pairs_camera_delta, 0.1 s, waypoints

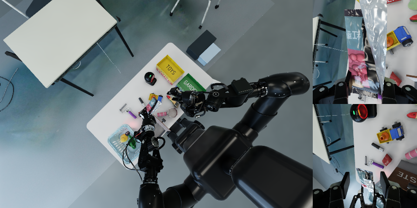R 89 -48 657, -59 -13 80, 60 59 54, 54. L -61 42 746, -10 -63 77, 66 54 52, 40. Camera 1047, 0 -10 -100

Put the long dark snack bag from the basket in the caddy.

R: position x=+43 y=-28 z=+37 rotation rx=-7.6 ry=+1.9 rz=+12.5 grip=-10 | L: position x=-6 y=+30 z=-2 rotation rx=-3.6 ry=-0.2 rz=+12.2 grip=-3
